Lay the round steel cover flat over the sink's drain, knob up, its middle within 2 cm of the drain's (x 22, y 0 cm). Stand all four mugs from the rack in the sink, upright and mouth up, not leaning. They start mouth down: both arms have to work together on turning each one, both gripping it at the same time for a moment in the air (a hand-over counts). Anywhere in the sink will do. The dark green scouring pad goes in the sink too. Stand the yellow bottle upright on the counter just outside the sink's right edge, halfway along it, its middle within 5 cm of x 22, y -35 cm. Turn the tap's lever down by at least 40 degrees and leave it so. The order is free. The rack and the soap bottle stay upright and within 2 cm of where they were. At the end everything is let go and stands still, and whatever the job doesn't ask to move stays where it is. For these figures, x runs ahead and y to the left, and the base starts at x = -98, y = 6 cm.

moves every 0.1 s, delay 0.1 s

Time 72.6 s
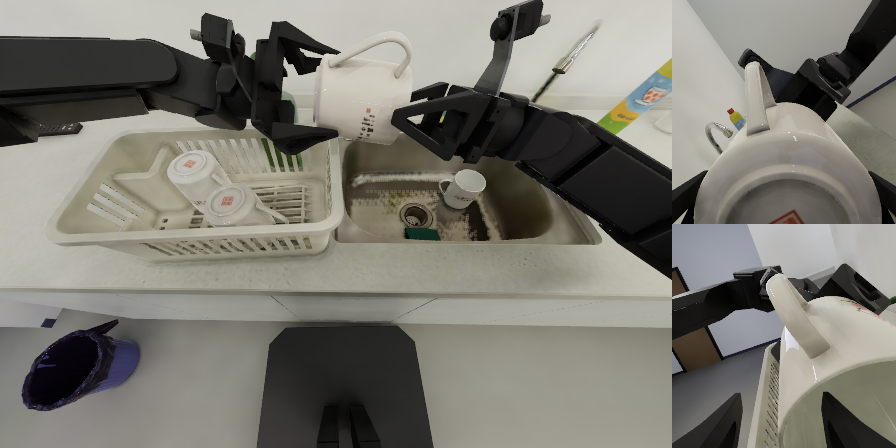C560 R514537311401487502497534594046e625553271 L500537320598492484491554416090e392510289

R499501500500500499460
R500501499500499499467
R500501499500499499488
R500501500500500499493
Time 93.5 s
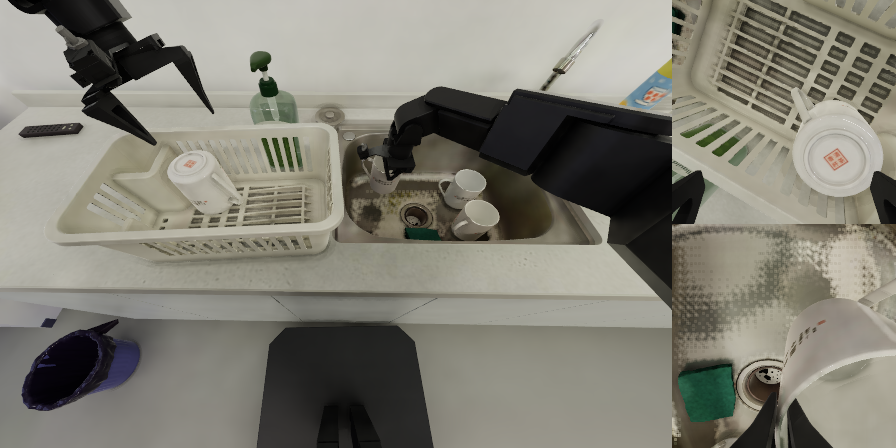C560 R536619358498600500498500600006e585541308 L437554327528595489413520454099e386486274

R500520502 L489510497503501508500
R503517505501502499495 L487511500505502510500
R503518504500503498495 L489512498504502509500
R500516502 L491510498503501508500
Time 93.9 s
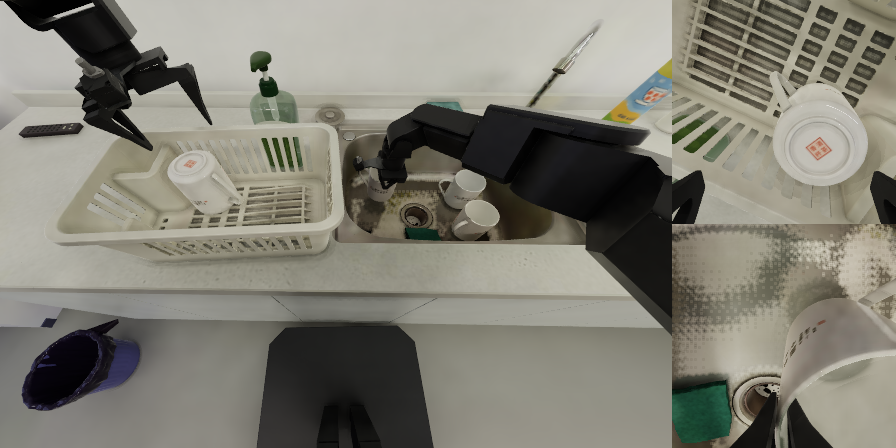C560 R535628358500600500499500600006e580545309 L434558327518598493411513456099e386486274

R500508503 L494507497501501505500
R503505504 L494509497501501505500
R504505504 L492511499502501507500
R503506503 L493511498502502507500
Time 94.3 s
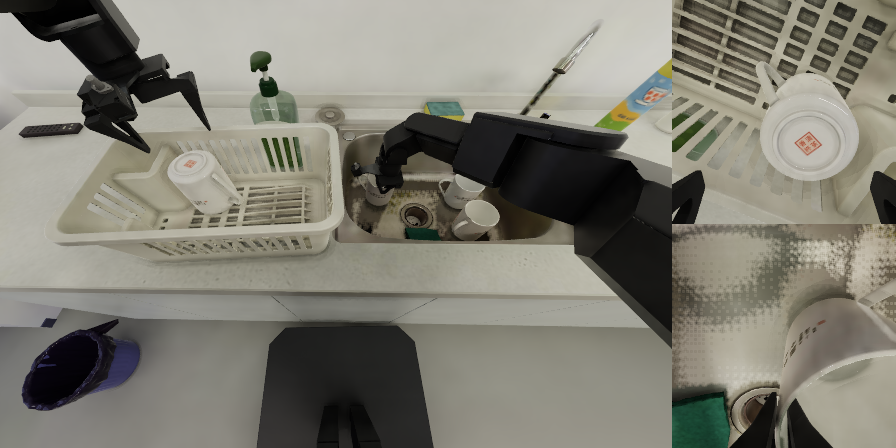C560 R535633358500600499499501600006e576547309 L432560327512599497410509457099e386486274

R501506502 L495512497501502506500
R501505502 L496513497501502506500
R502504503 L495514497501502506500
R502504503 L496513496500502506500
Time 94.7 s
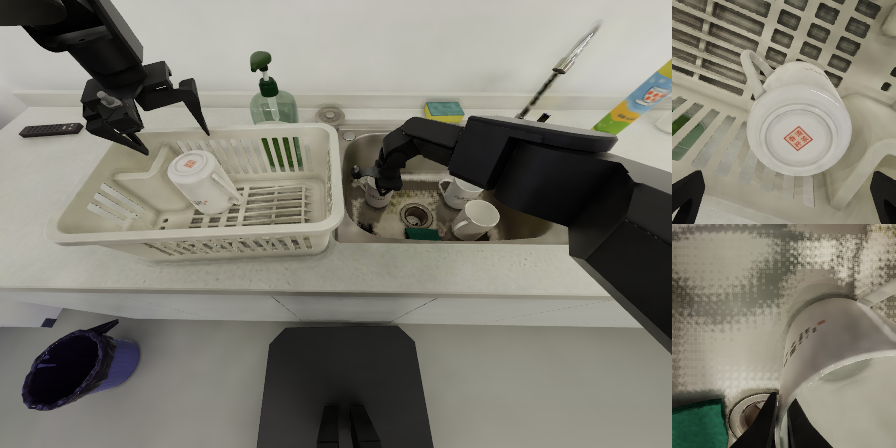C560 R535635358500600499499501600006e575548309 L430562328505600501409505458099e386487274

R502503503 L497510497500501504500
R503502501 L499507497
R504502501 L499506497
R503502501 L499505497
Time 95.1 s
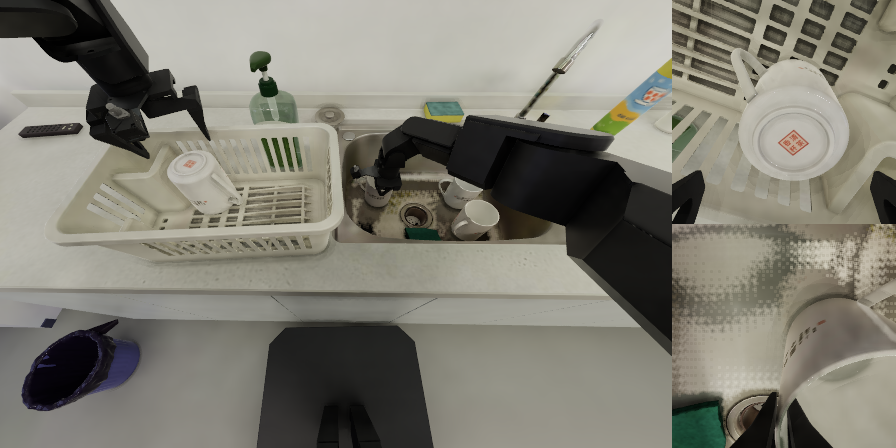C560 R534636359500600500499500600006e574548309 L429564328502600501409503459099e386487275

R504502501 L499505497
R504502501 L499505497
R504502500 L499504498
R504502500 L499503499
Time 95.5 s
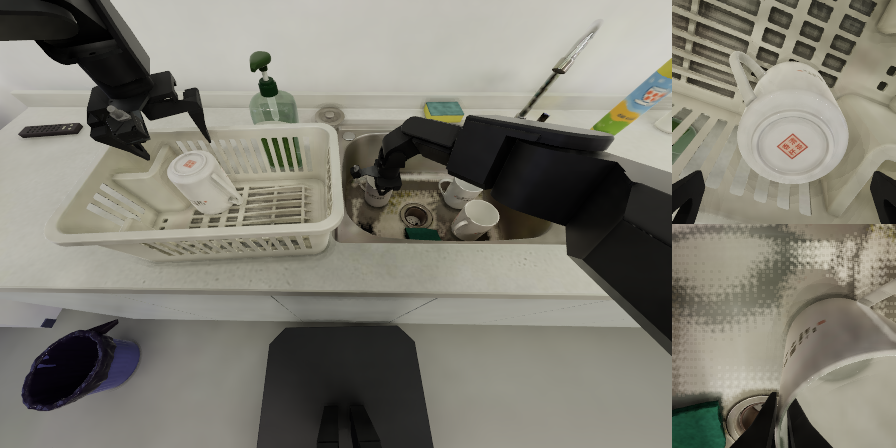C560 R534636359500600500500500600006e574548309 L429564327502600501409502459099e386488275

R503502500 L499503499
R503502500
R503502500
R502502500
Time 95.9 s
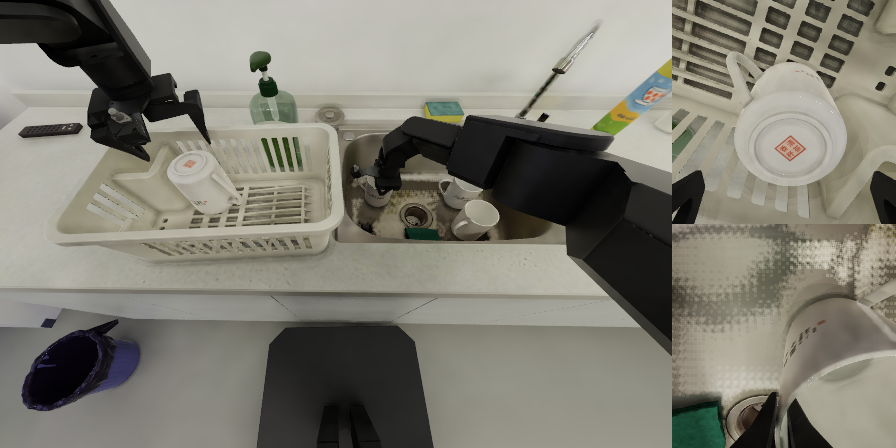C560 R534636359499600500500500600006e574548309 L429565327501600501409501459099e386488275

R502502500
R502502500
R502502500
R502502500
R502502499
R502502499
R501502499
R499502499
R500502499
R501502499
R501502499500500500535 L499513501
R500501499500499500535 L497526503499500501500
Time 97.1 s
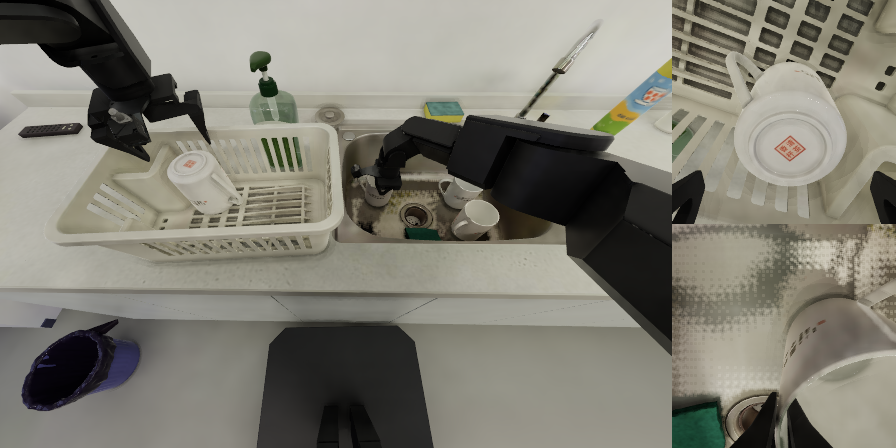C560 R535636359499600500501500600009e574548309 L429565327501600501409501459099e386489276

R498500499500499500527 L498534501
R498497502501500500507 L498532503
R498482502 L498524503
R498467501 L498518503
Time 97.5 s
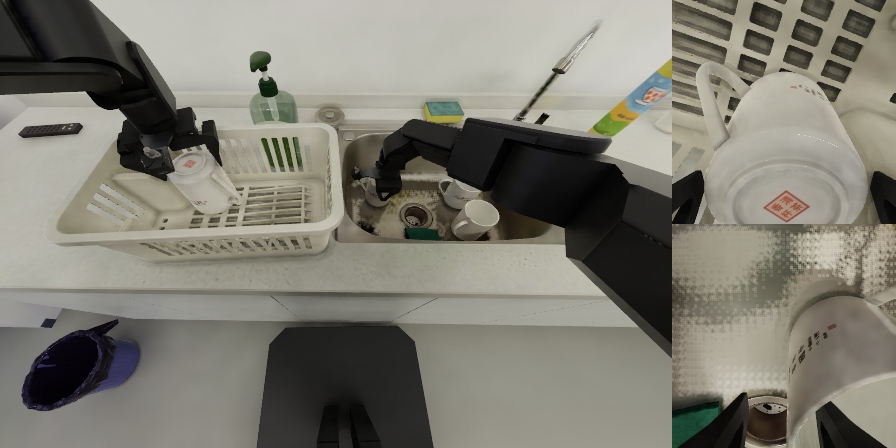C560 R535637358501600499501501600039e575548309 L428578326499600499408499461099e387495279

R497470503501499503500 L498508505
R498469505502499506500 L497503503
R496469500501500507500 L497500503
R498467498501500511500 L497500503500498499460
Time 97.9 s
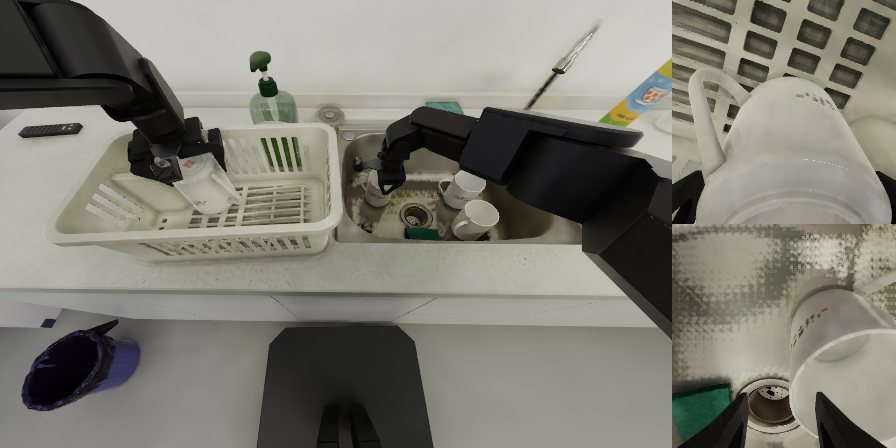C560 R535627357498600498500502600039e581545308 L429581327499600500408499462099e387497280

R498466500502500514500 L497500503500498499460
R499468499502500515500 L496489505502498500460
R498469497502499515500 L496478505504498500460
R498472498502499513500 L497464505504498500460
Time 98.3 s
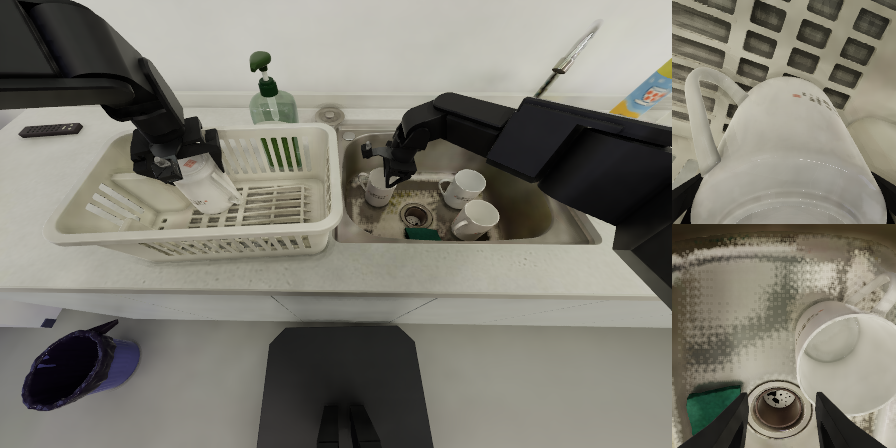C560 R535617356481598499500501600039e591542305 L428581327499600500408499461090e387496280

R498474498501500511500 L499453505504500499490
R497476499501500510500 L499454503504500500490
R498476499502500510504e515501491 L499457499503500500490
R499476499502500510504e516501491 L500458497
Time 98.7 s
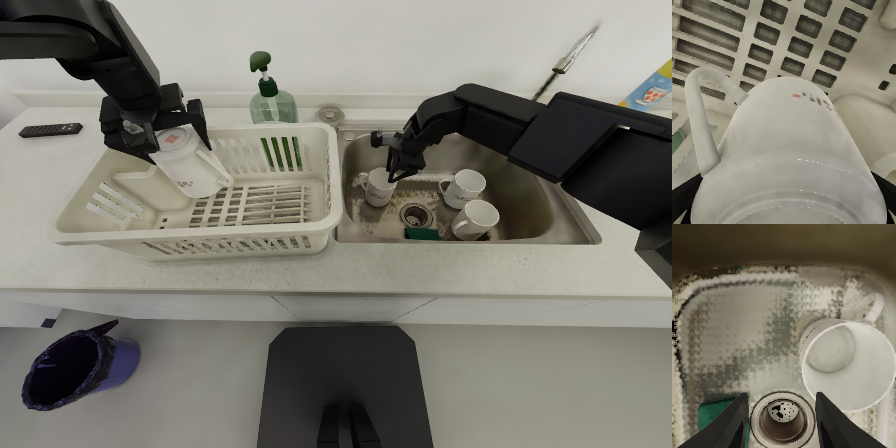C560 R535609354468595499500501600040e597541302 L428567327499600501409499459090e387488276

R499478497501500511500 L499457499
R500483494500500510500 L504457498502501499490
R499480495500501510500 L507457496500500498490
R499481495500500509500 L509462497
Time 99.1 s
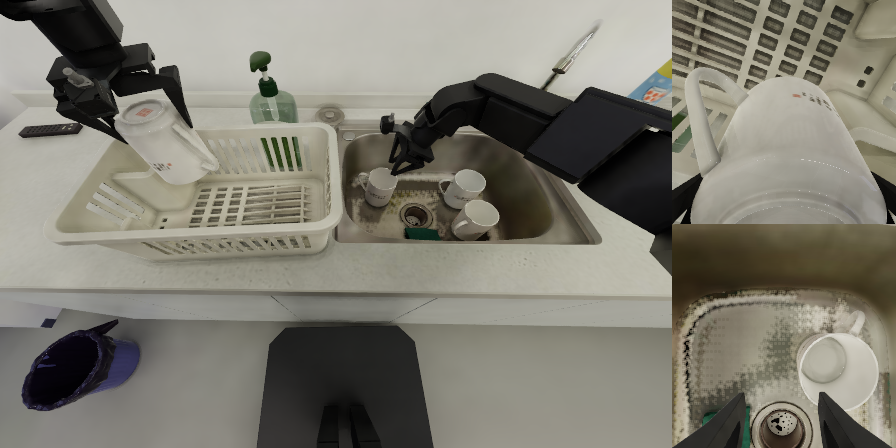C560 R535601354456590500500500600042e603541299 L428553325501600499409500458090e388480272

R500478495501500511500 L516472500501500492490e498497493
R499475494501500514500 L523481499499498484490e491511495
R501472493501500514500 L529489499498496479490
R501473493500500514500 L526494501498494480490
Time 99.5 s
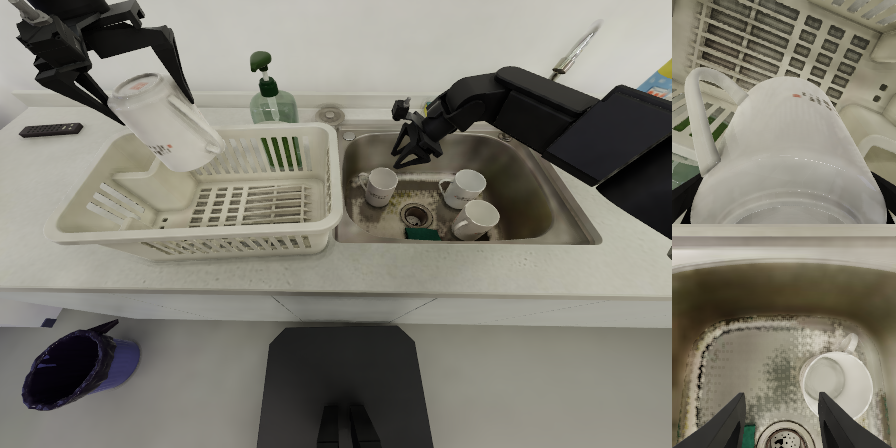C560 R534593352442581500500500600042e608540296 L437545323514599495410511458090e388479271

R500473493501500514505 L528494502498495479490
R499474493501500514505 L529492502498495479490
R499473492500500514500 L527492502498495479490
R499473492500500513500 L526492502499495479490e492518498
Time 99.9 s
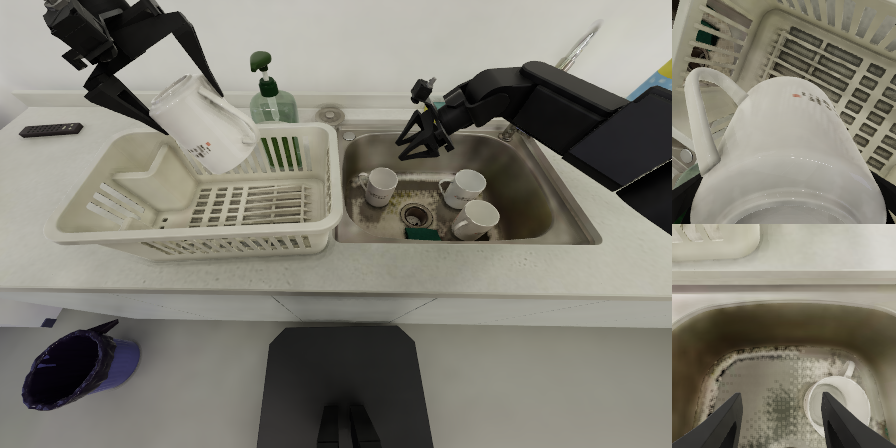C560 R534583349427569500500500600046e613540292 L450545322541591491418532452090e384489273

R499473492501500513500 L526492502498494479490e493516498
R498473491501500514500 L524492503498494481490
R497474491501500514500 L526493503498495480490
R497474490501499514500 L526493501497495480490
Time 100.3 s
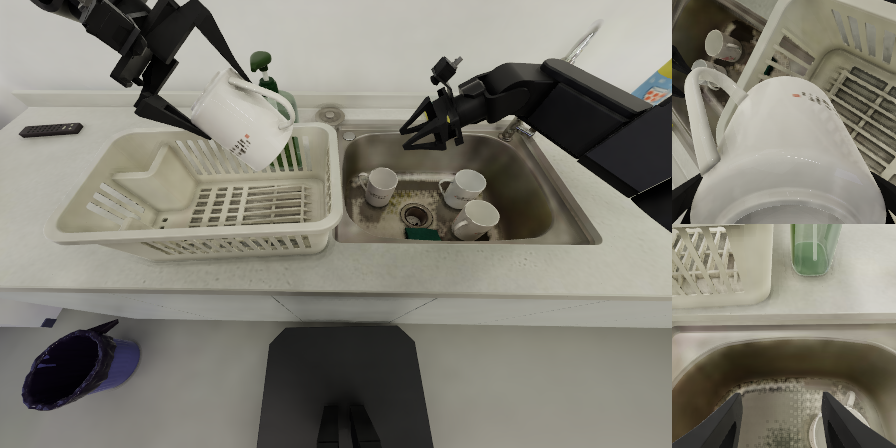C560 R533573347416554500501500600046e616541289 L463544322565576491433551446090e382496274

R496472489501499514500 L525491501497495480490
R496471489501500514500 L525492502498495480490
R494469487501500514500e507509488 L526493501498495480490
R494468486501500513500 L526493498497496480490
